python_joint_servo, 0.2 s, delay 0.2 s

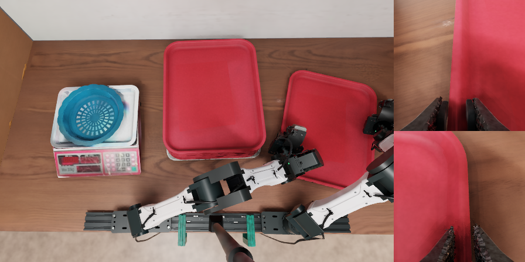R joints -49 123 66 14 -18 -32, 377 -609 29, 68 -32 -66, -24 -95 21, 12. L joints -72 146 106 -13 -49 -35, 310 -251 35, 85 -13 -52, -24 -96 -16, 14. Camera 32 45 916, 31 2 -95, 1 -100 -2
right.servo_j([-0.853, 2.155, 1.152, 0.244, -0.322, -0.559])
right.gripper.move(0.012)
left.servo_j([-1.260, 2.542, 1.845, -0.235, -0.851, -0.615])
left.gripper.move(0.014)

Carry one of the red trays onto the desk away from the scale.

right.servo_j([-0.856, 2.159, 1.159, 0.232, -0.370, -0.533])
right.gripper.move(0.000)
left.servo_j([-1.258, 2.550, 1.845, -0.254, -0.851, -0.611])
left.gripper.move(0.000)
